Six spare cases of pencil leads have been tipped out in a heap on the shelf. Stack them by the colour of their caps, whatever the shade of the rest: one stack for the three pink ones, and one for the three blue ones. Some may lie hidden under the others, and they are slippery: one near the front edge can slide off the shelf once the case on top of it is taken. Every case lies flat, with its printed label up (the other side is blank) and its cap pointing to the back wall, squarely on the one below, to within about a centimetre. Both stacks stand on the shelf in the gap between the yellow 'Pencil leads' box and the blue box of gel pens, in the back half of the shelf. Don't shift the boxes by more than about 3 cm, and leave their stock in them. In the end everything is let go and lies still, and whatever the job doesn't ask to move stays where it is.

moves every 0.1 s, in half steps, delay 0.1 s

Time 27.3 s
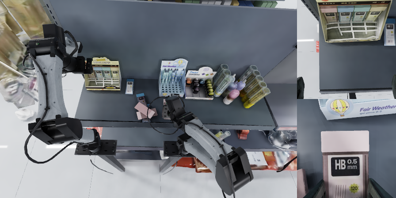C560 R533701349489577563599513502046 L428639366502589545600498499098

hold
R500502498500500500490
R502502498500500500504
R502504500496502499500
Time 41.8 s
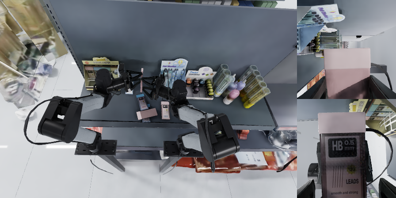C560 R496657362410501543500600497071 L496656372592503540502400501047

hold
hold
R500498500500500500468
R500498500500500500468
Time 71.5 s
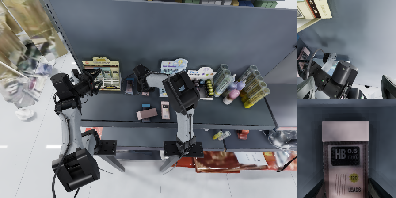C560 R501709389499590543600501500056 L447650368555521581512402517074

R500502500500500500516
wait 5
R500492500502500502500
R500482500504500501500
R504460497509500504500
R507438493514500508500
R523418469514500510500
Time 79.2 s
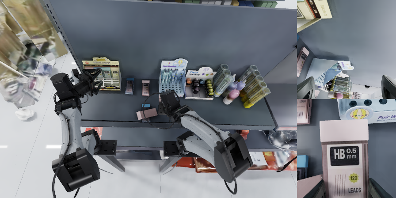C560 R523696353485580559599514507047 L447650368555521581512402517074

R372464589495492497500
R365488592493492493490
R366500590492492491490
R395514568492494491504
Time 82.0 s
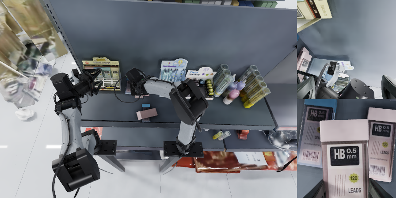C560 R493699381490587548599506510046 L447650368555521581512402517074

R555550545486520488500
R542544529486516490500
R529532513488510492500
R521524506491506494500
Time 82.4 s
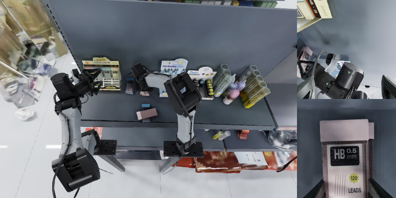C560 R499706389498590543600502500046 L447650368555521581512402517074

R516518499493504495500
R515516495493502495500
R513514493493502495500
R511512496495502497500
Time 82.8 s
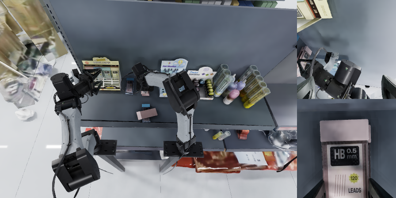C560 R500707389499591542600501499046 L447650368555521581512402517074

R511510494495502497500
R511508494495502497500
R511510494495502497500
R511508494
R511508494
R509508494
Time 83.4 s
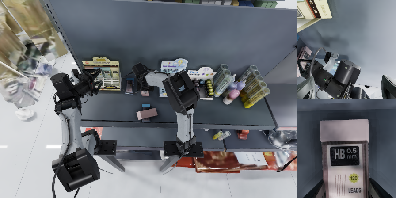C560 R501707389500591541600501498046 L447650368555521581512402517074

R505506495
R504504497
hold
hold
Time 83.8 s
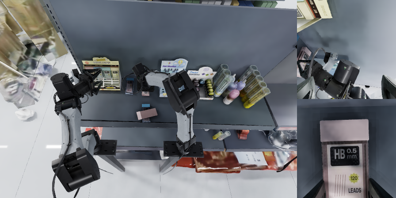C560 R501708389501592540600500498046 L447650368555521581512402517074

hold
hold
R500502500500500500525
R500502500500500500525
R500502500500500500516
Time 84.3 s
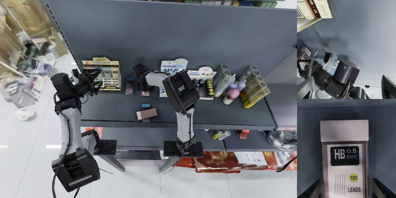C560 R501708389501592540600500498070 L447650368555521581512402517074

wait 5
R500490500502500502500
R500480500505500503500
R499460496507496505500
R499440494512492508500
R498424476511472506500
R495416462511452504500
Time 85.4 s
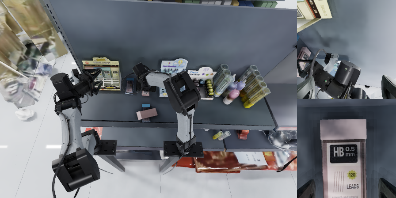C560 R502704388499591542600501500070 L447650368555521581512402517074

R492436434504420497500
R490460412496396491500
R490482392492374487500
R488492382493362487500
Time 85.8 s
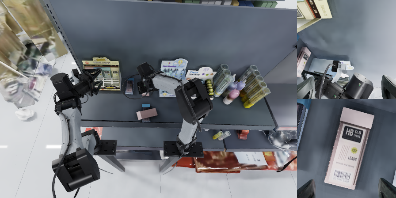C560 R503698378486591539592497539070 L447650368555521581512402517074

R485492375499354494500
R482490371504350499500
R480488371510350508500
R478486374515352514500
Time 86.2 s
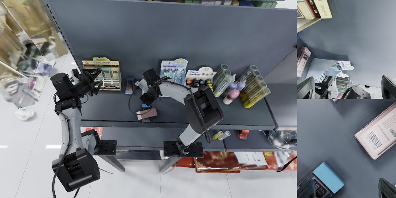C560 R503698361470593522547494588070 L447650368555521581512402517074

R481488386516368519500
R481486398514384522500
R481484422510414521500
R483484440508436519500
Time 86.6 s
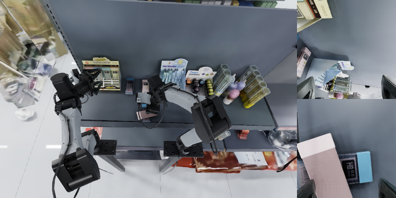C560 R502699347458590507494489599070 L447650368555521581512402517074

R484484458503460516500
R488486468500474512500
R489486474498484511500
R491486475496488511500
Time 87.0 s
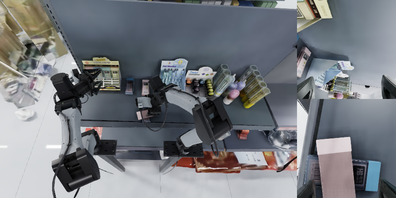C560 R502699345455589504481486597070 L447650368555521581512402517074

R491486475496492511500
R491486475496492511500
R492488479496494509500
R493492485495496507500
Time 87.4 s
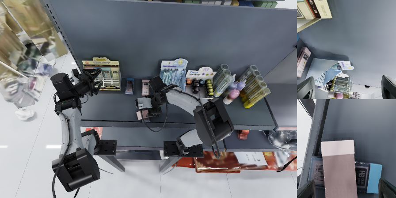C560 R501697343452588503479486597070 L447650368555521581512402517074

R497498493
R499500496
hold
hold
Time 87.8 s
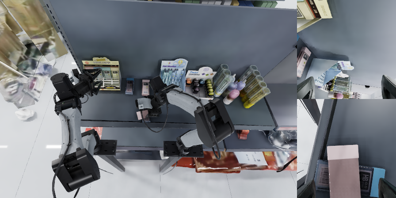C560 R500697342450587500478487597070 L447650368555521581512402517074

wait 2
R499518504495500495500
R495536505488498492500
R493550505484496489500
R490552510484494489500
R485534515491494494500
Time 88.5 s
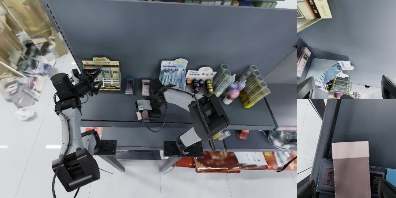C560 R501704340456589491476498597070 L447650368555521581512402517074

R481522518493494497500
R483514515
R484510513498496498500
R488504510
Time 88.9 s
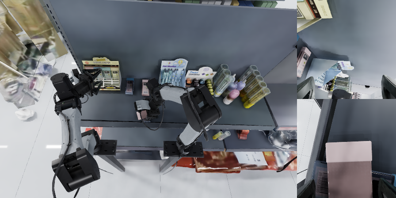C560 R500708342458590487475502597070 L447650368555521581512402517074

R488500510
R489500508
R489500508
R489500508
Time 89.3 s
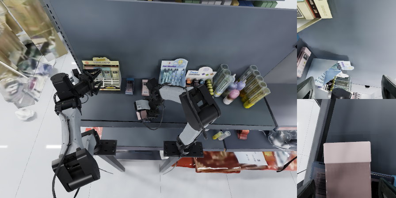C560 R500708342458590487475502597070 L447650368555521581512402517074

R491500506
R496500503
hold
hold
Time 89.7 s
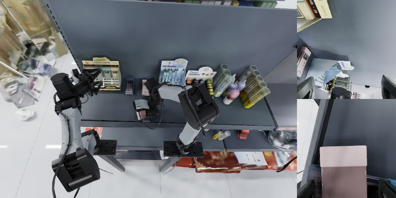C560 R499708343458590487474502597070 L447650368555521581512402517074

hold
R500500500500500500469
R500500500500500500469
R500500500500500500484
R500500500500502500493
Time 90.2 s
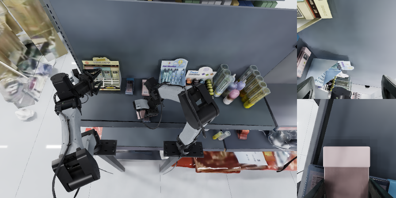C560 R499708343458590487474502597047 L447650368555521581512402517074

R500500500500502500493
R500500500500500500493
R500496500502500500490
R500492500504502501490
R500474500509502506504
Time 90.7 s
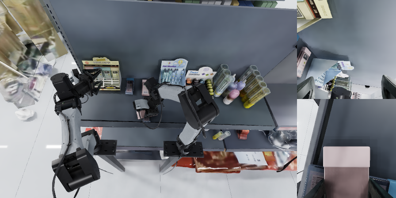C560 R499708343458590487474502597047 L447650368555521581512402517074

R500454502516502511500
R499432506520516519490
R502422510517528525490
R501424516502554534504
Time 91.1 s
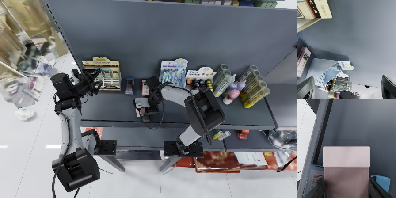C560 R498699344451587497478490597047 L447650368555521581512402517074

R501428526490572543500
R499434537471590554500
R494434544459598565490
R489430551449600575490
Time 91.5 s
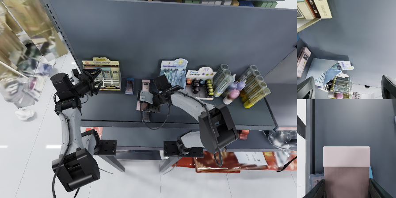C560 R499689348436575514519498598047 L447650368555521581512402517074

R488424553444596582504
R484414558439590589500 L516502497504504499500
R487408559438584595490 L532504496506510499500
R487400561433572600490 L570512491511520496500
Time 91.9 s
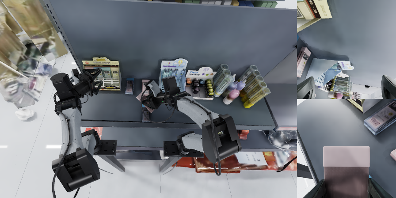C560 R498682355422556529556539573047 L448650368557520580512402516074

R489394563432564604504 L599516488515530491500
R490386567431552609500 L627516484522538486500
R492388565429542611490 L638508486527540483500
R497394558434530602490 L621498492529534480500
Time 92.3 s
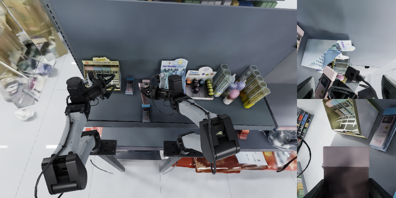C560 R497672364413530540543585531047 L470657363575514564510401509074

R499394549442520594504 L597484498529526480500
R503402536461512576500 L556472506525512483500
R504418524474508558500 L528460507524504485500
R506436511489504539490 L509460504521500490500
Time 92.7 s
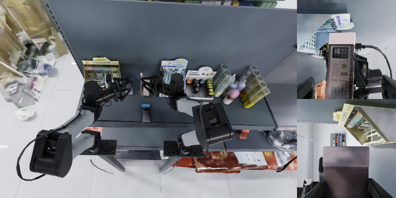C560 R496663371410509543509600499047 L483659363584505554504400502074

R507450505500504524490 L502476502513498493500
R509466504507504513504 L502490500507498495500
R509474504508506509500
R511478504509506506490
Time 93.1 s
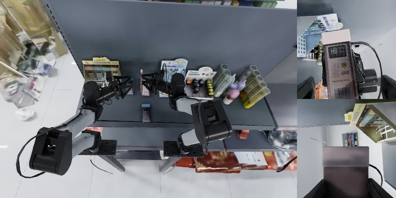C560 R495659371409504542501600494047 L483655363584499554502400496074

R511480504509506504490
R509484504509506504504
R507490503507504503500
R504492501506502501490
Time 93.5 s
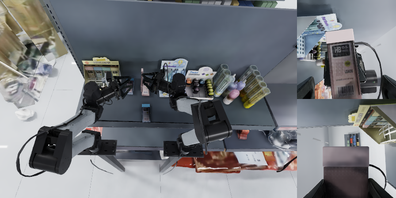C560 R496658372410500543499600497047 L483656363584498554501400496074

R502496502
R502500502502502500504
R500500500
R500500500500502500490
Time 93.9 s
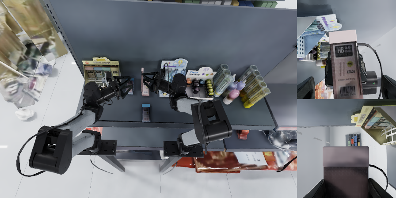C560 R497657372410499544499600499047 L483656363584498554500400496074

hold
R500500500500500500504
hold
R500500498500500500490
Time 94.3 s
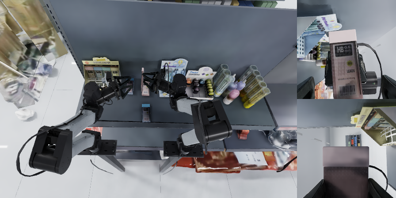C560 R497657372410499544499600499047 L483656363584498554500400496074

L520502500496508501500
R500500498500500500504 L540502499492516500500
L555500500490520500500
R498498500502500500490 L558484503496520499500
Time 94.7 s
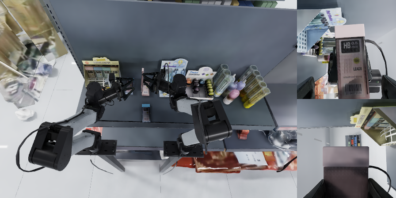C560 R497657372410500544499600498047 L488660362587502548501400503074

L550474507500516498500
R500498500502500500504 L542476506500514498500
L528478507502508498500
R500498500502500500490 L520478508504506497500
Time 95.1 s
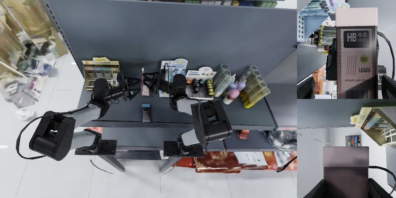C560 R497657372410500545499600498047 L496659361591504540502400505074

L512478508
R500498500500500500504 L508476509506502497500
L503474507506500497500
R500498500500500500490 L503474507507500497500
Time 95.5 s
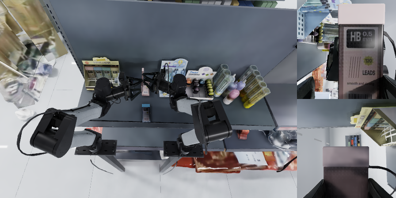C560 R497657372410499545499600499047 L497660361592504539502400506074

L503474507506500497500
R500500500500500500504 L503474507506500497500
L503478506506500497500
R500500500500500500490 L501488504
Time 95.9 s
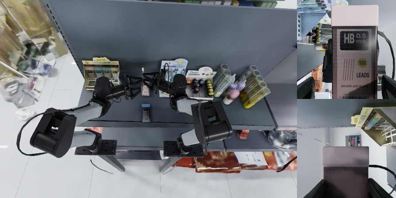C560 R497657372410499545499600499047 L497657362592503539501400504074

L500496500
R500500500500500500504
hold
R500500500500500500490
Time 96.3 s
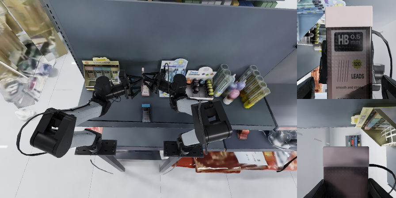C560 R497657372410499545499600499047 L497657362592502539501400504074

L500498500500500500465
R500502500500500500504 L500498500500500500465
L500500500500500500482
R500500500500500500490 L500500500500500500494
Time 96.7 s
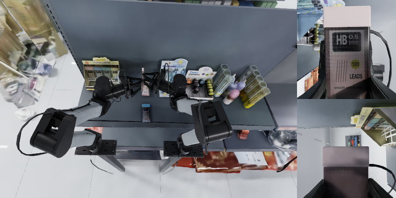C560 R497657372410500545499600499047 L497656362592502539500400503047

L500502500500500500494
R500500500500500500504 L500500500500500500494
L500500500500500500504
R500500500500500500490
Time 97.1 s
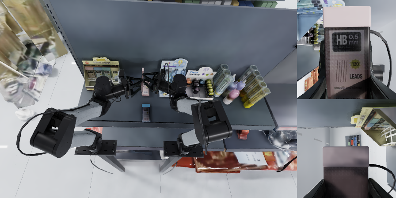C560 R497657372410500545499600499047 L497656362592502539500400503047

hold
R500500500500500500504
R500500500500500500529
R500500500500500500529
